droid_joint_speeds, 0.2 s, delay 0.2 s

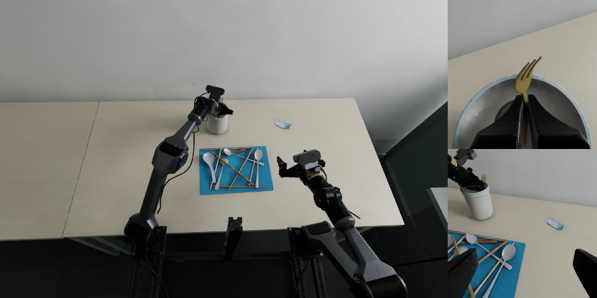R joints 13 42 -22 14 10 -16, 252 -233 245, 87 23 -44, 26 -97 1, 100. L joints -26 143 -130 1 44 -6, 578 37 117, 57 -26 -77, -34 -94 7, 5. Camera -188 39 1046, 51 -2 -86, 0 -100 2

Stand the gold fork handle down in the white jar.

[0.00, 0.00, 0.00, 0.00, 0.00, 0.00, 0.00, 0.00, 0.01, -0.02, 0.00, 0.01, 0.00, 1.00]
